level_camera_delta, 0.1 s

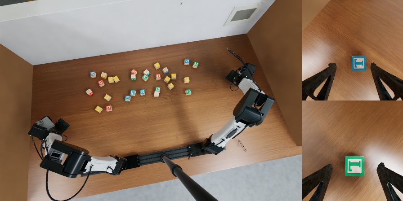R 570 920 420, 36 83 43, 77 0 -64, 80. L -571 921 103, -40 83 39, 69 -1 73, 80. Camera 952, 0 96 28, 100 0 0

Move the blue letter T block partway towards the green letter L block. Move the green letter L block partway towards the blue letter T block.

R503507503500500500499 L499508508501500499499
